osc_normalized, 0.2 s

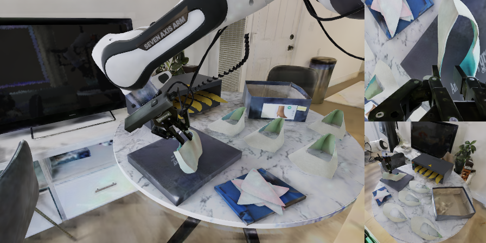R 544 292 123, -36 -47 -81, 62 53 -58, 26. Camera 144 627 445, 69 -56 -45, -64 -77 -2

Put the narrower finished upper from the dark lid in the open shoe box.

[-0.016, -0.021, -0.029, 0.000, 0.000, 0.000, 0.39]
